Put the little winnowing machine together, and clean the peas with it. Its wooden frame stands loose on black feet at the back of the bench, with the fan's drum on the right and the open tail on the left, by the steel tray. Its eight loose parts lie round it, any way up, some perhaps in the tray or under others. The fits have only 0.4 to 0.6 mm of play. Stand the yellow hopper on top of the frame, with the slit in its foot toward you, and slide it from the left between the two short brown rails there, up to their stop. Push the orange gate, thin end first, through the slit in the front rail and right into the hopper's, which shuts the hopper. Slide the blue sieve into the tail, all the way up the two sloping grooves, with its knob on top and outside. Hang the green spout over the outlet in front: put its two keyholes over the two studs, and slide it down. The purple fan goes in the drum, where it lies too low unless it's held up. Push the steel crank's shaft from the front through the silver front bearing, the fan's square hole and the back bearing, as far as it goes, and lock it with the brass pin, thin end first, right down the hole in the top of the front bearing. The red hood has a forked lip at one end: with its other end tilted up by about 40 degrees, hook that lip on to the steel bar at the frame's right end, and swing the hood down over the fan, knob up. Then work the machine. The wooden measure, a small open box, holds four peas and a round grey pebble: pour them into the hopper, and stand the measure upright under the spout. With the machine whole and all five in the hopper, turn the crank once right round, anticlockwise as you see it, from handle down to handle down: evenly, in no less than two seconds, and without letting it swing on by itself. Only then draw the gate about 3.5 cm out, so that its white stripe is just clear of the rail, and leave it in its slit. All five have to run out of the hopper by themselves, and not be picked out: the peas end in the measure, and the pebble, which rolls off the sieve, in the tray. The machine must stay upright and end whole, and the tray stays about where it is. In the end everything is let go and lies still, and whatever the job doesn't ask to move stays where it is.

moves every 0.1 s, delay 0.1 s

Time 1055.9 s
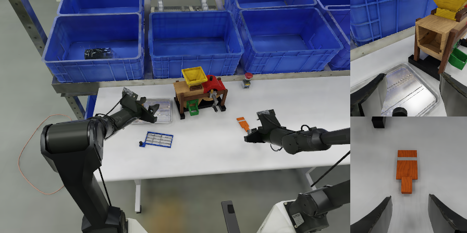C552 R580674369481572567596499528041 L478652387554534577582499443060

R494503509502502503500
R494501507502502503500
R496500505
R498500503
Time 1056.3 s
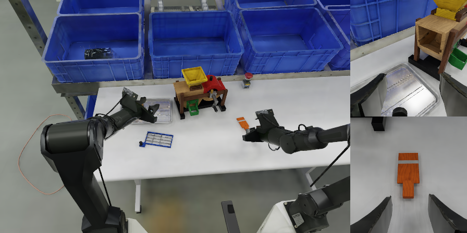C552 R579675371481571568597501526041 L478652387554534577582499443060

hold
hold
hold
hold
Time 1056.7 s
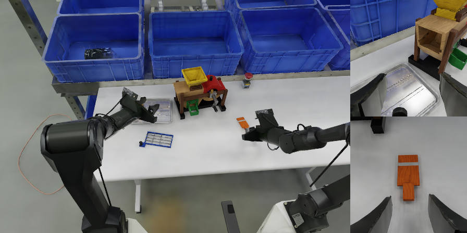C552 R578675372481570569597502525041 L478652387554534577582499443060

R498503503
R497507506500500498500
R496510510
R497511512
R498510512
